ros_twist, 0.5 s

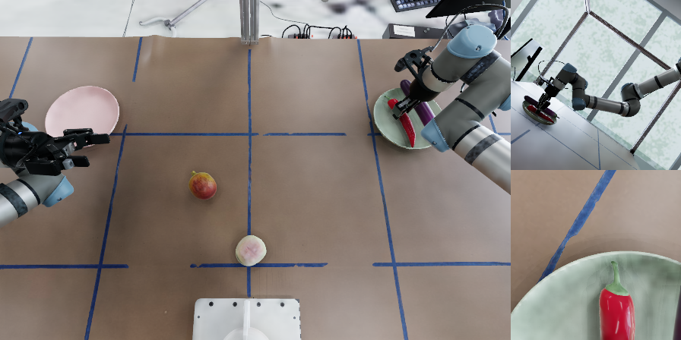R 656 -495 36, 2 0 -100, 50 -87 1, 40. L 425 293 277, -1 -100 1, -81 1 58, 87. Camera 182 -15 799, 35 -1 -94, -2 -100 1

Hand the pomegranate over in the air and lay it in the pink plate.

right_twist: {linear: {x: -0.029, y: 0.065, z: 0.103}, angular: {x: 0.00, y: 0.00, z: -0.03}}
right_gripper: {position: 0.080}
left_twist: {linear: {x: -0.003, y: -0.071, z: -0.002}, angular: {x: 0.00, y: 0.01, z: 0.00}}
left_gripper: {position: 0.088}
